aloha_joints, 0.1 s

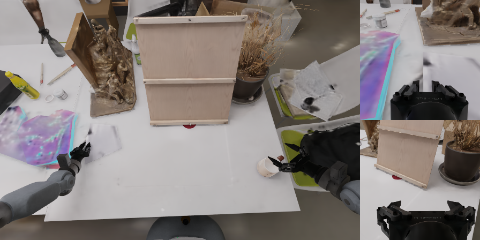R joints -23 -15 -51 110 71 8 -23, 411 -380 229, 69 49 -53, 58 -82 0, 102. L joints 6 -15 95 -77 -104 -26 -5, 513 565 13, 82 9 -57, 10 -99 0, 27. Camera 151 16 1000, 46 2 -89, 2 -100 -2
[0.097, -0.265, 1.649, -1.348, -1.808, -0.446, -0.081, 0.27, -0.399, -0.258, -0.897, 1.927, 1.245, 0.145, -0.395, 1.00]

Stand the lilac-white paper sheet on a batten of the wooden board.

[0.098, -0.267, 1.652, -1.345, -1.805, -0.448, -0.073, 0.00, -0.399, -0.258, -0.897, 1.927, 1.245, 0.145, -0.395, 1.00]
